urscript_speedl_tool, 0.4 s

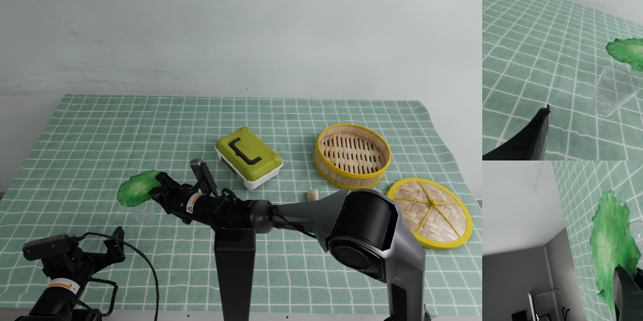R -195 592 409, -80 36 48, 31 93 -20, 4. L -306 609 304, -2 39 92, 97 -22 11, 100. Camera 739, 0 76 65, 100 -1 0

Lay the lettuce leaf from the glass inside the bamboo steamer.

speedl(in_tool([0.210, 0.040, -0.153, -0.08, 0.46, 0.23]), a=5) # right
rq_move(255) # right
speedl(in_tool([0.000, 0.000, 0.000, 0.00, 0.00, 0.00]), a=5) # left
rq_move(0) # left
